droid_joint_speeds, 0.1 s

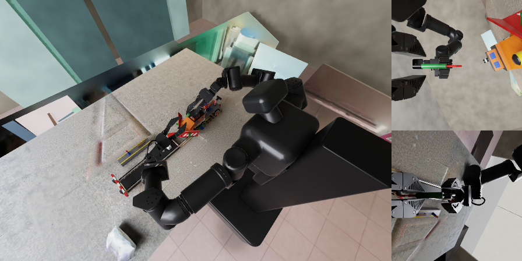R joints -51 -42 51 -129 -31 33 40, 379 119 289, 6 90 -43, 90 14 41, 12. L joints 92 96 57 -103 -112 64 50, 358 189 312, 4 -98 20, 90 13 42, 37. Camera -38 468 996, 38 -36 -85, -70 -71 -1

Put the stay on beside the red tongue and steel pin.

[0.00, 0.00, 0.00, 0.00, 0.00, 0.00, 0.01, 1.00, 0.00, 0.05, 0.00, -0.07, -0.07, -0.05, -0.18, 0.72]
